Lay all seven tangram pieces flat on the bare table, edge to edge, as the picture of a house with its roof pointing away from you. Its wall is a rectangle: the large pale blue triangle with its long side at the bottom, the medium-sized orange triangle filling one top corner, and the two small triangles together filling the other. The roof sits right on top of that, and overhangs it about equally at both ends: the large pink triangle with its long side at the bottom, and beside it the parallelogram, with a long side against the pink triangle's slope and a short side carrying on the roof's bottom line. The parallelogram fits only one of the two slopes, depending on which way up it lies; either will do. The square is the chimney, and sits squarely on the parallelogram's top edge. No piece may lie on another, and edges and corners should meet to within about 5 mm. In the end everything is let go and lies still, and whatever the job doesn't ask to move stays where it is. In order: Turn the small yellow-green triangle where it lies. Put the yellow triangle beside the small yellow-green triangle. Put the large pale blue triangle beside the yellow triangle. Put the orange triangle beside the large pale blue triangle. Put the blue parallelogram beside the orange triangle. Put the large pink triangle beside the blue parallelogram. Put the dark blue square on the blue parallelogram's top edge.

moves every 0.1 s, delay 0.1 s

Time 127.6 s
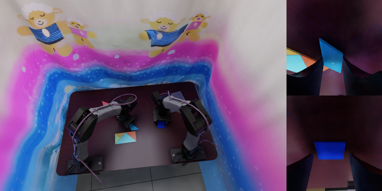C559 R531753343502600498600498498065 L477749337501600502563498577032

L499504495
L499503496
L499502498
L498502498
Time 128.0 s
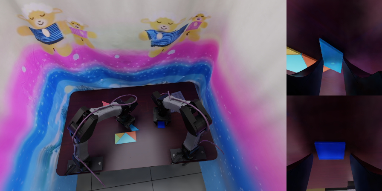C559 R531753343502600498600498498065 L477750336501600501563498577032

L498502498
L498502499
L499502499
L499502499
L499502499
L499501499
L499501499
L499502499
L499501499
L499502499
L498503498
L498503498
L498503498
L498502498
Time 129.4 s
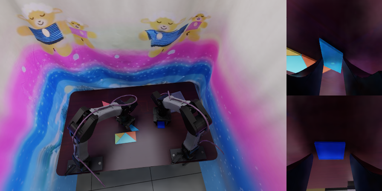C559 R531753343502600498600498498065 L477750336501600501563498577032

L499502498
L499502498
L499501498
L499501499
L498501499
L498501499
L498501499
L499501499
L499501499
L498501499
L498501499
L499501499
L499501499499500501514
L499501499499500501507
L499501499
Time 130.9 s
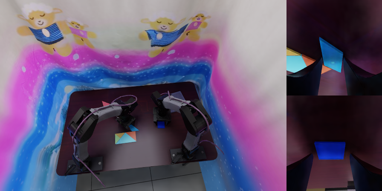C559 R531753343502600498600498498065 L477750336501600501563499578039

hold
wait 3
L505484506504500497500
L510468511508500493500
L503462514506502495500
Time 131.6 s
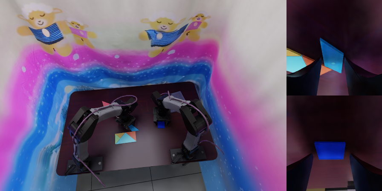C559 R531753343502600498600498498065 L477750336500600501563499578040

L495458516504503497500
L486465525503506498540
L477472534502508499540
L477478534502508499528
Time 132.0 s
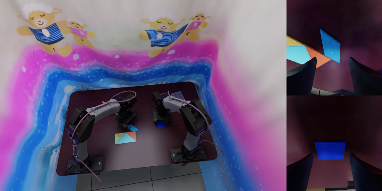C559 R531753343502600498600498498065 L475742339500600501565499576068

L476485534502510499507
L474492532500511500500
L472494533500510500500
L471494535501510499500
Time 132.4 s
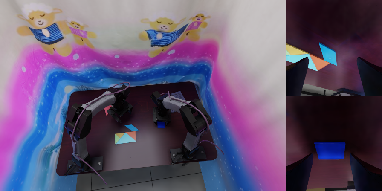C559 R531753343502600498600498498065 L467738349500600501570500572085

L470495534501510499500
L469496535501511499500
L467496534502511499500
L465497533502511499500
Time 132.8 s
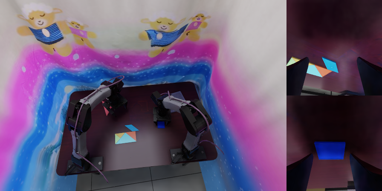C559 R531753343502600498600498498065 L458737360500600500575500567085

L463496531502511499500
L473496523501509499500
L472496521501509500500
L469496523501509499500
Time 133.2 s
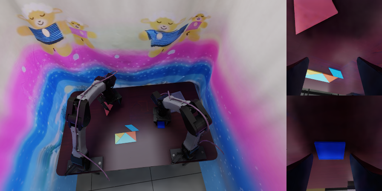C559 R531753343502600498600498498065 L448737369500600500579500561085

L461497528502509499500
L469497521502507499500
L474501516502509499500
L477503514502511500500
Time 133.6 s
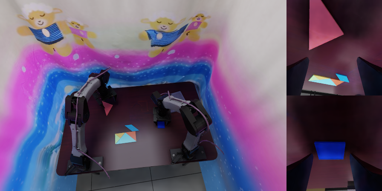C559 R531753343502600498600498498065 L438738375500600501583500556085

L482502511501509500500
L487508508501508500500
L493512505502509499500
L496512503501508499500
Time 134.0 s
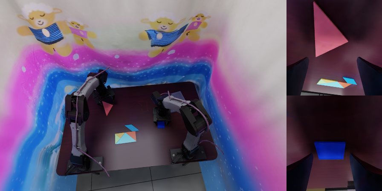C559 R531753343502600498600498498065 L434740378500600501587500549085

L496514499500508500500
L497514498499507500500
L497514498499507500500
L497512498499506500500
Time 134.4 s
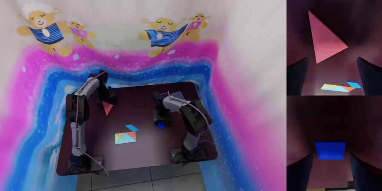C559 R531753343502600498600498498065 L434743378500600502590499543085

L497512498499506500500
L497512498500506500500
L498510498500505500500
L498509497499504500500
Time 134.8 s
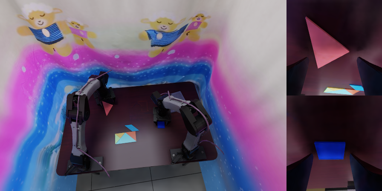C559 R531753343502600498600498498065 L433746378500600502592499539085

L499507499
L499507499
L499506499
L499504499
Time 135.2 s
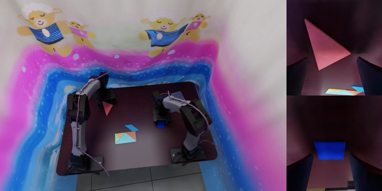C559 R531753343502600498600498498065 L433747378500600501593499537085

L499503499
L499504499
L499504499
L499503499
L499504499
L499504499
L499503499
L499504499
L499503499
L499504499
L499507498
L499510497
L499512496499503500500
L499510496
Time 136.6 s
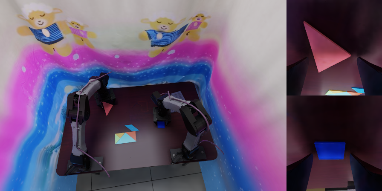C559 R531753343502600498600498498065 L433749378500600502593499537085

L499509497
L499508497
L500507498
L500506498
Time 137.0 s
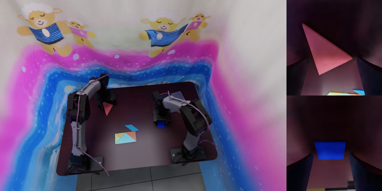C559 R531753343502600498600498498065 L433750378500600501593499536085

L500505498
L500503500
L500502501500501499500
L501502502
L501502501
L501502502
L500502502
L501502502
L500502502
L500502501
L501502502
L501502501
L500502502
L500502501
L501502501
L501502501
L500502502501501500495
L501502502501501499495
L500502501500501500492
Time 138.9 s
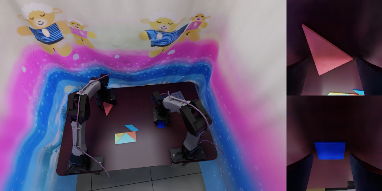C559 R531753343502600498600498498065 L433750378500600501593499536082

L500502501500501500492
L500502501500501500492
L500502501500501500492
L500502501500501500492
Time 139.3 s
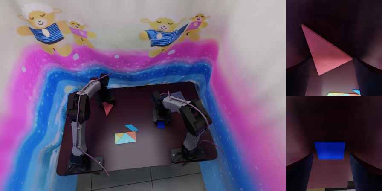C559 R531753343502600498600498498065 L433750378501600501593499536071

L500502501501501500492
L500502501501501500492
L500502501500501500495
L500502501500501500495
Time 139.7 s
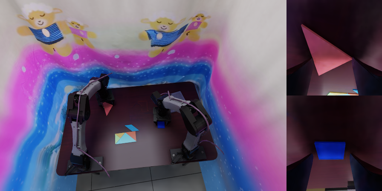C559 R531753343502600498600498498065 L433751378501600501593499536067

L501483508506501499506
L502465515512501498500
L499462508508497498500
L495460500505494499500
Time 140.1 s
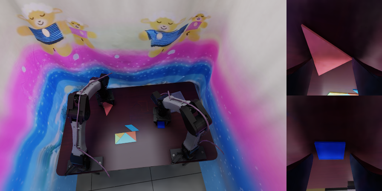C559 R531753343502600498600498498065 L433750378501600502593499536067

L489462496503487499500
L484467494502481499500
L485475497502477499500
L486482497501474499500
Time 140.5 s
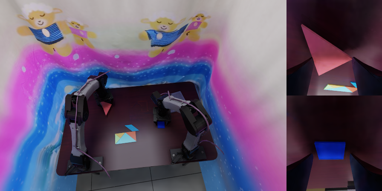C559 R531753343502600498600498498065 L432744376500600500590500544067

L495495499501474499500
L501501500502475499500
L502500502503479499500
L502499504503481499500
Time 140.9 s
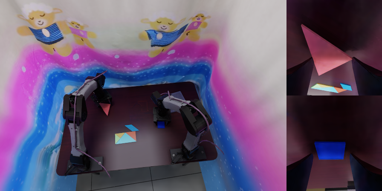C559 R531753343502600498600498498065 L431746375500600498578501563067

L503499504503483499500
L503500504502484499500
L502500502502486499500
L501501502502487499500
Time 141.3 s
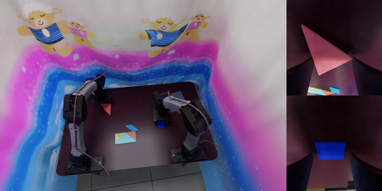C559 R531753343502600498600498498065 L433748376500600500568500574067

L501503501501488499500
L501501501501489499500
L501501501501492499500
L500502499500494499500
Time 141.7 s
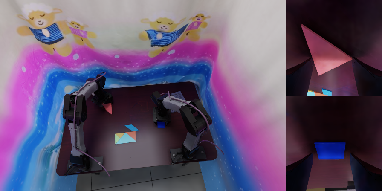C559 R531753343502600498600498498065 L434749377500600501560499580067

L500501498500496500500
L500501498
L500501498
L500501498
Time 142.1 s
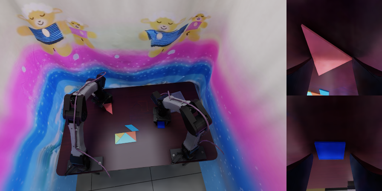C559 R531753343502600498600498498065 L434750378500600501558499581067

L500501498
L500501498
L500500498
hold
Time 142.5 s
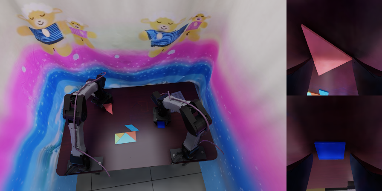C559 R531753343502600498600498498065 L434750377499600501557500582067

L500498500
L500497500
L500497500
L500497500
L500497500
L500497500501500499514
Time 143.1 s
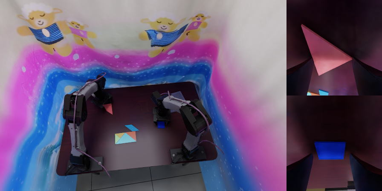C559 R531753343502600498600498498065 L434750377499600500557500582067

L500498500501500499507
L500497500
L500498500
L499497500
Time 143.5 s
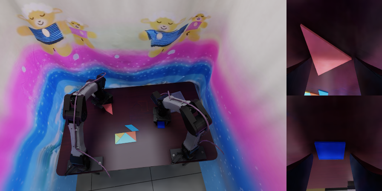C559 R531753343502600498600498498065 L434750377500600501557499582074

L499497500
L499497500
L500479506505500499500
L501461513511500498500
L500455506504500500500
L499455497495500501500
L499470501496514501511
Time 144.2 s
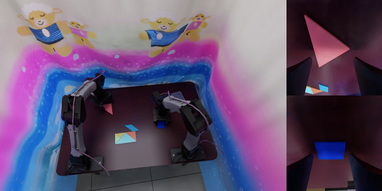C559 R531753343502600498600498498065 L434743376500600501557500582074

L500486508501528500511
L500500505500550500507
L500504501499566501500
L501503502500577500500
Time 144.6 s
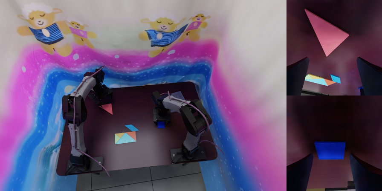C559 R531753343502600498600498498065 L433737377500600500577500564084

L499501502500581500500
L497500503500583500500
L496501504500584500500
L496501504500585500500
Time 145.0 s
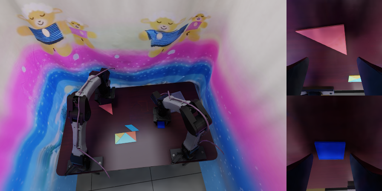C559 R531753343502600498600498498065 L432737377500600499600500493085

L497501505500585500500
L497501503499585500500
L498498504500585500500
L499492507502576498500
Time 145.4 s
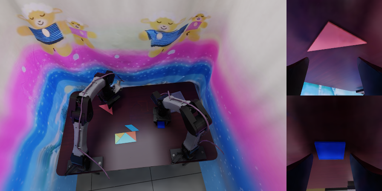C559 R531753343502600498600498498065 L431740378499600495563496422085

L500486509503567497500
L501485508504548497495
L502488505504534497495
L502489498504528497504
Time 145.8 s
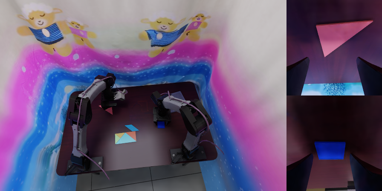C559 R531753343502600498600498498065 L430740380499600495508496400082

L500489492504526497505
L502492493504526497500
L504495497503527497500
L508504502502527498500
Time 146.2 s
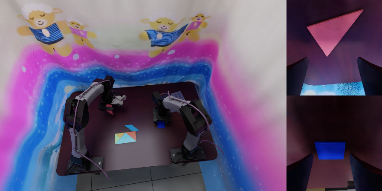C559 R531753343502600498600498498065 L429740378499600498485498401086

L511510505502525498500
L510507505502520498500
L509506504501518498500
L508506504500517499500
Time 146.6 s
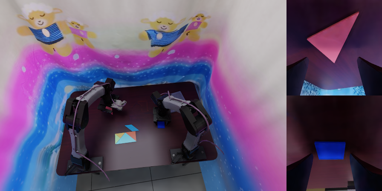C559 R531753343502600498600498498065 L431743379500600499464499407086

L509507505500516499500
L509507504500514499500
L507510503499512499500
L506512501499512499500
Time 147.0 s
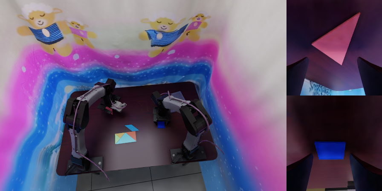C559 R531753343502600498600498498065 L433744380500600501453500412086

L506512501498511499500
L506511499498508499500
L506510499498506499500
L505510499498504499500
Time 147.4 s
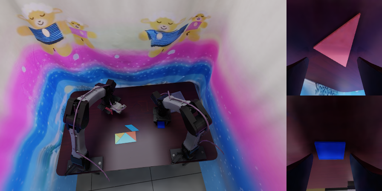C559 R531753343502600498600498498065 L434746381500600501446501416086

L504509498497503499500
L504508499497502499500
L504508499498502499500
L504507499498502499500
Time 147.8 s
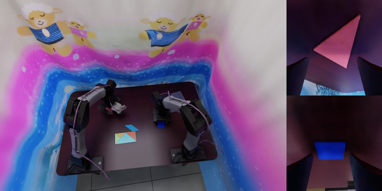C559 R531753343502600498600498498065 L434747381500600501445501416086

L504506499498502499500
L504506498498502499500
L504506499498502499500
L504506499498502499500
L504506499498502499500
L504506499498502499500
L504506499498502499500
L504505499
L504503500
L503500500
